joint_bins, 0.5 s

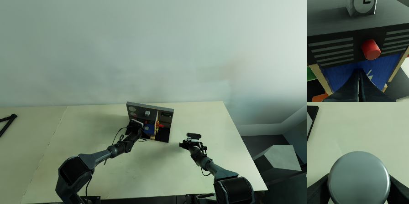R joints 8 85 -25 60 -14 -47, 324 -310 92, 69 -14 -71, -18 -98 1, 67. L joints -40 107 -57 -31 -20 23, 410 -2 163, 79 -44 -43, -49 -87 0, 0. Camera -54 -41 936, 66 -3 -75, -3 -100 1

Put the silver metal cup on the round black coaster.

128 128 128 126 128 130 68 124 120 138 122 124 132 0
